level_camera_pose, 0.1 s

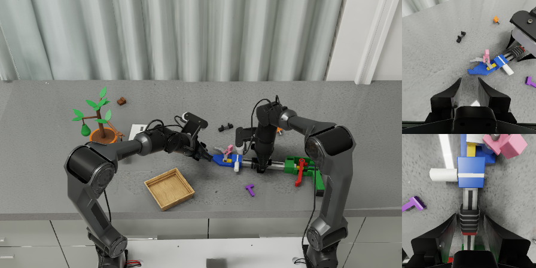R 194 1042 939, -1 100 1, 13 -1 99, 51. L -1 989 943, 41 75 52, 78 0 -62, 29. Camera 1065, 0 70 71, 100 0 0
R549761485499600501513499599051 L500747486541575552578500438029

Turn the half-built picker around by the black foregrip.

R549762484500600500513500599052
